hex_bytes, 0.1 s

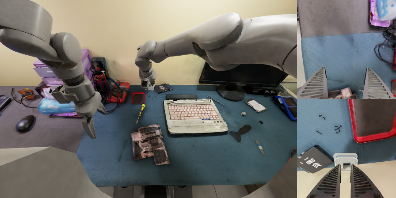R 4 547 683, 9 86 50, -99 0 17, 29. L -221 455 290, 0 100 0, 8 0 100, 114. Base. Head 0 44. Camera 571, 0 72 70, 100 1 0

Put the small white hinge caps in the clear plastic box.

7EF7FA800800800800C278008008008008008000A0800800800800800
